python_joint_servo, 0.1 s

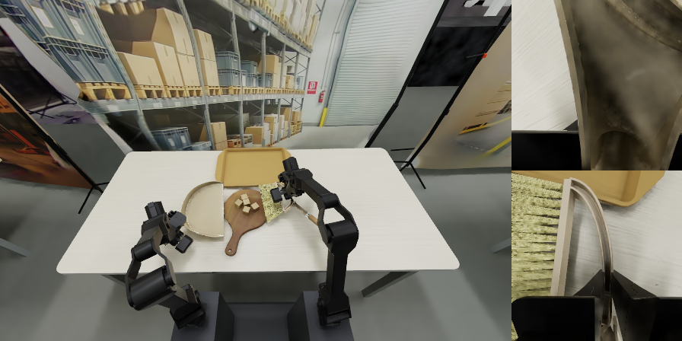R joints 12 114 85 -40 5 -5, 451 -143 66, 37 -1 -93, 26 -96 11, 4. L joints 29 86 43 -25 2 59, 274 365 28, 34 14 -93, -47 -83 -30, 9. Camera -99 7 836, 68 1 -74, 0 -100 -2
right.servo_j([0.212, 1.986, 1.485, -0.694, 0.086, -0.090])
right.gripper.move(0.004)
left.servo_j([0.502, 1.508, 0.747, -0.436, 0.036, 1.035])
left.gripper.move(0.009)

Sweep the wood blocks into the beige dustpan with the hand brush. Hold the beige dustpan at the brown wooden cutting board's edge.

right.gripper.move(0.000)
left.servo_j([0.491, 1.531, 0.780, -0.483, -0.011, 1.023])
left.gripper.move(0.000)
